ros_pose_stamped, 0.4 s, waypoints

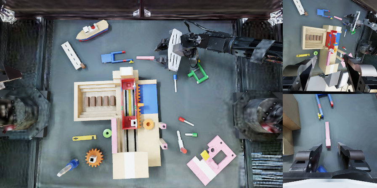R 240 -64 48, 8 55 -83, 99 -14 0, 35. L 59 255 393, 12 -49 -86, 19 -84 50, 61. Camera 0 1 699, 12 0 -99, 1 -100 0
right_pose: {position: {x: 0.2404, y: -0.0639, z: 0.0479}, orientation: {x: -0.722, y: -0.628, z: -0.219, w: 0.192}}
right_gripper: {position: 0.0348}
left_pose: {position: {x: 0.0593, y: 0.2550, z: 0.3934}, orientation: {x: 0.959, y: 0.107, z: 0.033, w: 0.259}}
left_gripper: {position: 0.0612}

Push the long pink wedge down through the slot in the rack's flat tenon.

right_pose: {position: {x: 0.2357, y: -0.0642, z: 0.0419}, orientation: {x: -0.720, y: -0.632, z: -0.212, w: 0.192}}
right_gripper: {position: 0.0359}
left_pose: {position: {x: 0.0593, y: 0.2550, z: 0.3932}, orientation: {x: 0.959, y: 0.108, z: 0.033, w: 0.259}}
